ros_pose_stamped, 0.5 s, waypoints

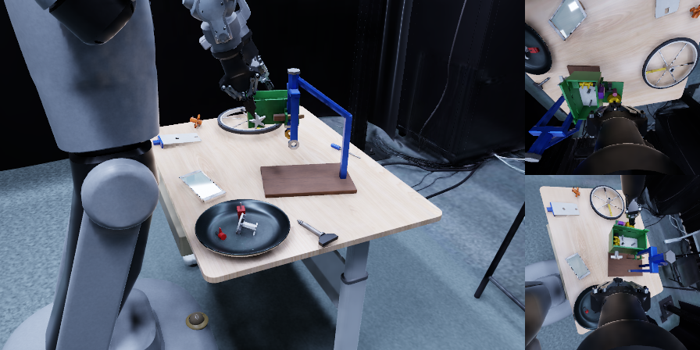R 330 22 224, 35 10 -93, 91 -28 31, 0. L 462 205 196, 48 -15 -86, 28 96 -2, 7. Camera -24 -905 628, 33 81 -49, 93 -38 -1
right_pose: {position: {x: 0.3297, y: 0.0219, z: 0.2243}, orientation: {x: 0.780, y: 0.598, z: 0.172, w: 0.069}}
right_gripper: {position: 0.0000}
left_pose: {position: {x: 0.4619, y: 0.2046, z: 0.1961}, orientation: {x: 0.132, y: 0.956, z: -0.044, w: 0.257}}
left_gripper: {position: 0.0069}

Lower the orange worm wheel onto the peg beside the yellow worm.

right_pose: {position: {x: 0.3297, y: 0.0219, z: 0.2242}, orientation: {x: 0.780, y: 0.598, z: 0.172, w: 0.069}}
left_pose: {position: {x: 0.4620, y: 0.2044, z: 0.1954}, orientation: {x: 0.132, y: 0.956, z: -0.044, w: 0.257}}
left_gripper: {position: 0.0181}
